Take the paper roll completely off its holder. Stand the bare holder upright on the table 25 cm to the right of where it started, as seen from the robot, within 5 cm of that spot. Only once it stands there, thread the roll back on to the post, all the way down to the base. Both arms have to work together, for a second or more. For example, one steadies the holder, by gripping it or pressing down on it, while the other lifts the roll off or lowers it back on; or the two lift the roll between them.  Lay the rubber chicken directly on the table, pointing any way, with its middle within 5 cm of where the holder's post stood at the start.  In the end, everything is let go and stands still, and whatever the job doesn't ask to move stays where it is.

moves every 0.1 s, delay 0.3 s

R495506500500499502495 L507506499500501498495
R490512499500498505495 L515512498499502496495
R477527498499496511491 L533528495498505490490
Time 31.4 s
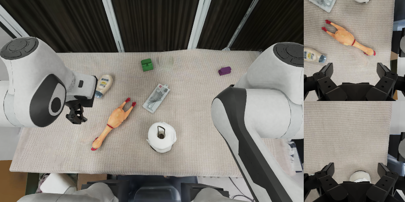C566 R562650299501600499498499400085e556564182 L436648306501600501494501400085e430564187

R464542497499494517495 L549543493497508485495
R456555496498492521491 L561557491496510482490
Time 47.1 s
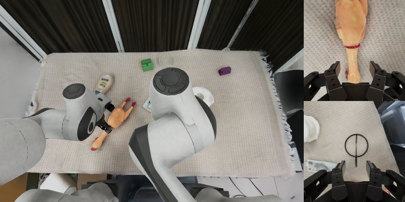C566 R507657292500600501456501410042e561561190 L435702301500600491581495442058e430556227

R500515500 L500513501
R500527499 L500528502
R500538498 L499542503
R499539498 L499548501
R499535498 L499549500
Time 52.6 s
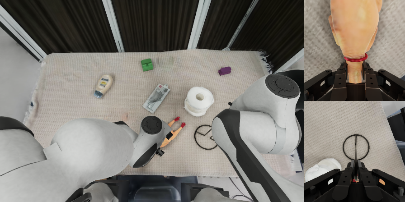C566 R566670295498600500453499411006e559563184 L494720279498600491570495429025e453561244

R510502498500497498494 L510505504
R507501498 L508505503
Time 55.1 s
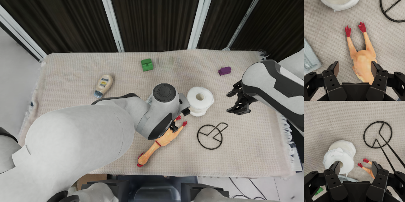C566 R576674321466594503485498401063e567557219 L515698310511599502542497409063e450560244

R491519541502491510500 L533487552501522492500
R487501531502495508500 L526488539500518493500
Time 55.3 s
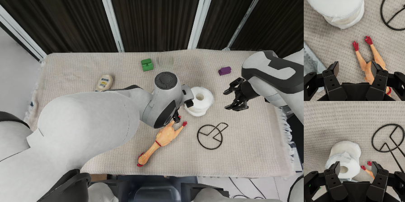C566 R578685328459591501494498400063e565559238 L521696321516599504529499404063e452563249

R483489524503498507500 L515490520499511495500
R480482520504499507500 L507491507498507497500
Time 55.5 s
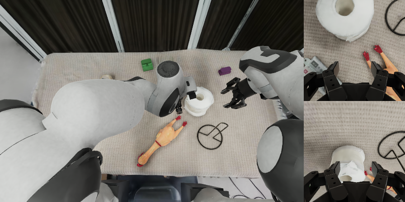C566 R580693333456590497501497400063e562563252 L526695331520598504517501401063e455566255

R479482518504500508500 L502491498497504498500
R479483517504500507500 L499490495497503498500
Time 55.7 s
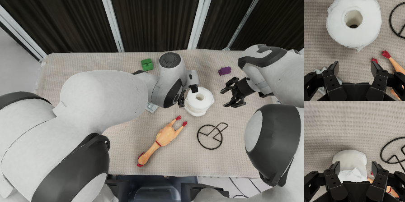C566 R581697336456590495504496400063e561566258 L530695338523597504509502400063e456568260

R483486514503500506500 L498489494498503498500
R489490509502500504500 L498489495498503498500
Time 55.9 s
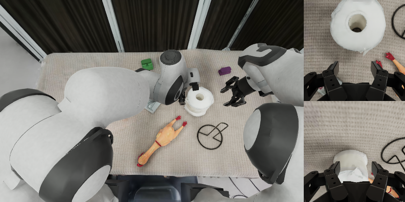C566 R581696337455589495504497400063e561566258 L532695340524597504507502400063e457570262

R494494503 L497490496498503499500
R498497499 L496490496
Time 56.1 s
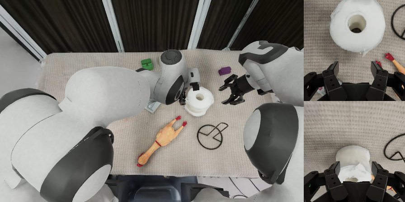C566 R578694339452588497504498400063e561566258 L532695339524597503507501400063e457570262

R500499498 L496491497
R500500498 L497493497
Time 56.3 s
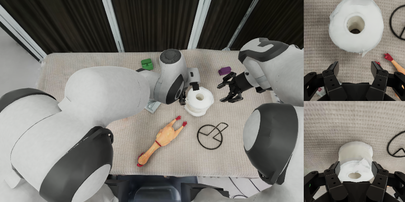C566 R576693341450587497504500400063e561566258 L532695339525597502505500400063e457570262

R499500498 L498497497
R499501498 L498500497
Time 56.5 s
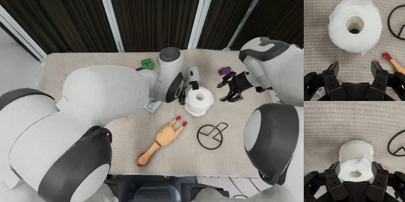C566 R576692341450586498504500400063e561566258 L532694339526597500504499400063e456569262

R499501498 L498503497
R499501498 L497503497
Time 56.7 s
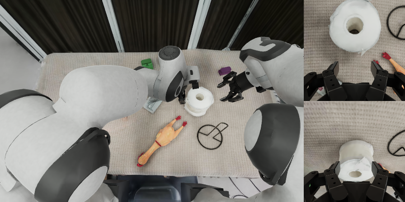C566 R576692341450586498504500400063e561566258 L532692339526597500504499400063e456569261

R499501498 L498502498
R499501498
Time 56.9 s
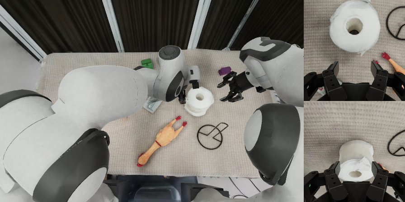C566 R576692341450586498504500400063e561566258 L532692339526597500504499400063e456569261

R499501498
hold
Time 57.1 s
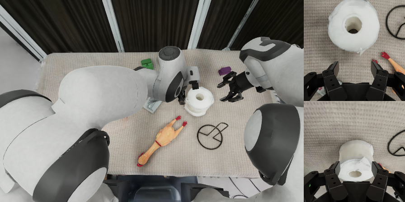C566 R576692341449586498504500400063e561566258 L532693338526597500504499400063e456569261

hold
hold
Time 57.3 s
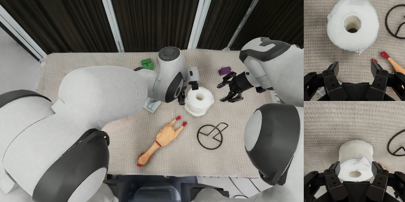C566 R576692340449586498504500400063e561566258 L531693338525597500504499400063e456569261

hold
hold
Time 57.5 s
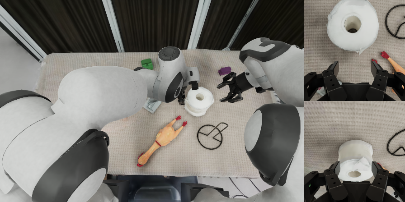C566 R576692340449586497504500400063e561566258 L531692338525597500504499400063e455569261

hold
hold
R500508501 L503508501
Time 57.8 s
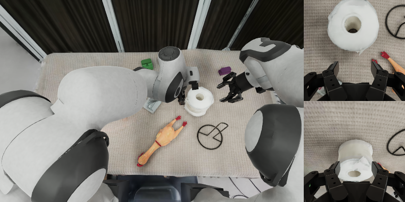C566 R576692340449586498504500400063e561566258 L531692338526597500504499400063e455568260

R498515501 L505515501
R495531502 L510531502
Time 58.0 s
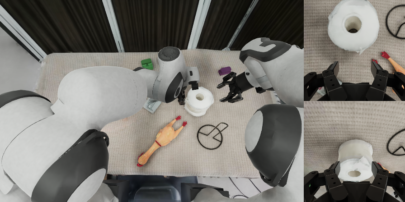C566 R576692340449586498504500400063e561566258 L531692338526597500504499400063e455568260

R494545503 L515546504
R491550503 L522551505
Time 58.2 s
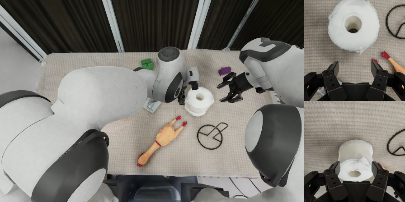C566 R576692340449586498504500400063e561566258 L531693338526597501504500400063e455569261

R490550503 L527551506
R486539503498499498500 L532538509
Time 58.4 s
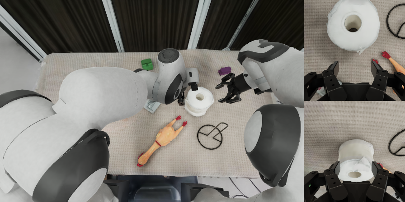C566 R574694340449586499504501400063e561566258 L531695338526597501504500400063e456569261

R483527504 L536525511
R485517504 L532515513
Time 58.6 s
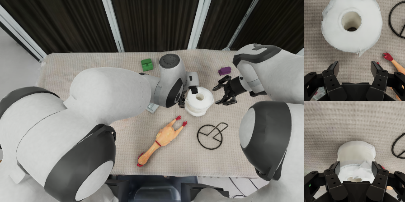C566 R572700340449586500503502400063e560568261 L533701337526597501504500400063e458572264

R486511503 L527511513
R489508502 L520509511
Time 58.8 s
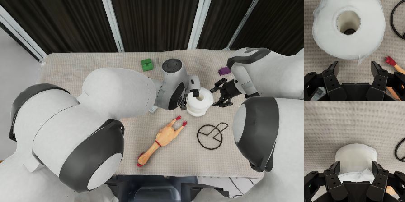C566 R569706340449586499504501400063e559570264 L536706336526597500503499400063e461575267

R490507501 L517509509
R491507501 L516509507
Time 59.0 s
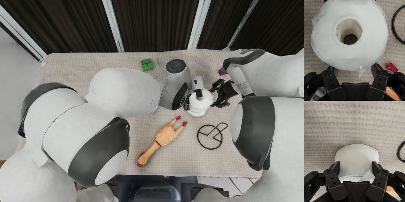C566 R568707340450587499504501400063e559570265 L540707337527596500504499400063e462577269

R491506501 L515509507
R491506501 L515509506
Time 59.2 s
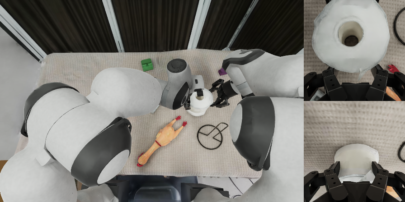C566 R568707340450587499504501400063e558570265 L540707338527596501504499400063e463577269

R491506501 L515508506
R491506501 L515508506
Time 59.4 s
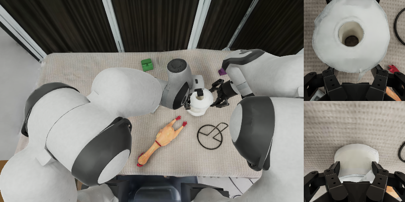C566 R568708340451587499504501400063e558570265 L540707338527596501504499400063e463577269

R491506501 L514506505
R492506501 L514505505
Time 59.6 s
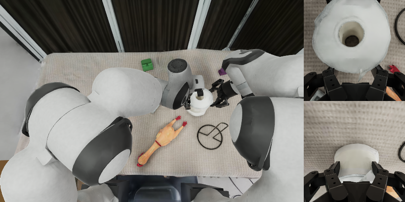C566 R567708340451587499504501400063e558570265 L540708338526596501505500400063e463577269

R492505501 L513504504
R492505501 L513504504
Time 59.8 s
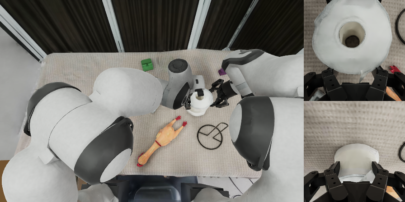C566 R567708340451587499503501400063e558570265 L541708339526597501505500400063e464578269

R492501501 L513500504
R493496501 L513495504
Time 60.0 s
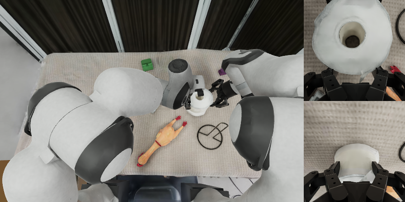C566 R567708340451587500503501400063e558570265 L541708339526597501505500400063e464578270

R493479500 L512478504
R494463500 L512462503
R495439496 L513439499
R495420490498499501500 L513420494
R495407482498499502500 L513408487
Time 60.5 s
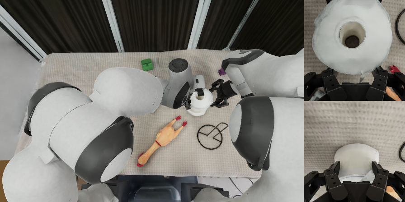C566 R567707341451587500503502400063e558570264 L541708339526597500505499400063e464578269

R496403474498499502500 L514404480
R496404468498500502500 L514406474
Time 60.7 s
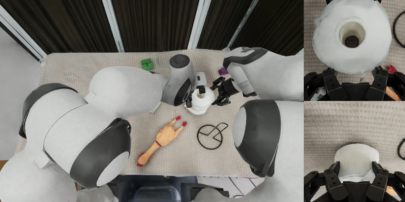C566 R568701341452588500504502400063e559568261 L542701339526597500505498400063e462575267

R496407465497500502500 L514409471
R496410463497500502500 L514412470
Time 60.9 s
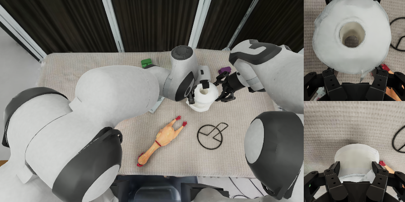C566 R569689341451587500504502400063e561563253 L542689338526597500505499400063e459571261

R497412464497500501500 L515414471
R501420458497500501500 L519421465
